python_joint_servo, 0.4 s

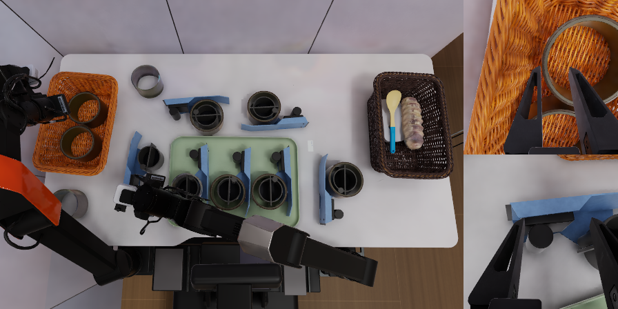R joints 72 140 -121 13 -5 -10, 210 267 96, 32 76 -56, 95 -28 16, 50. L joints 21 117 -106 48 -5 6, 427 477 114, 44 9 -89, 23 -97 1, 22. Camera 145 4 847, 20 1 -98, 1 -100 -1
right.servo_j([1.261, 2.450, -2.107, 0.234, -0.093, -0.178])
right.gripper.move(0.050)
left.servo_j([0.363, 2.037, -1.843, 0.844, -0.083, 0.101])
left.gripper.move(0.022)

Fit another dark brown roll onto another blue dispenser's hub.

right.servo_j([1.269, 2.462, -2.112, 0.224, -0.100, -0.178])
right.gripper.move(0.049)
left.servo_j([0.373, 2.036, -1.802, 0.784, -0.079, 0.105])
